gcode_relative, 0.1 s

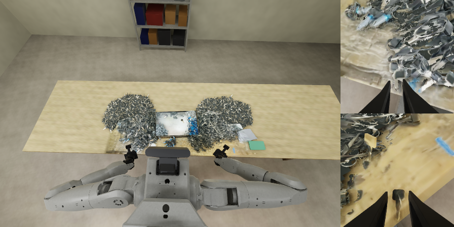R 305 -453 30, 48 -35 -80, -59 -81 0, 32. L 277 347 28, 57 18 -80, 29 -96 0, 19. Camera 43 -13 1327, 44 2 -90, 4 -100 0

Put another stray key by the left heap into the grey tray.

T1 G91 G1 X0.3 Y-0.3 Z-2.8 A0.0 B0.0 C0.0 S32.9
T2 G91 G1 X0.2 Y-0.1 Z-2.8 A0.2 B0.2 C-0.2 S19.2
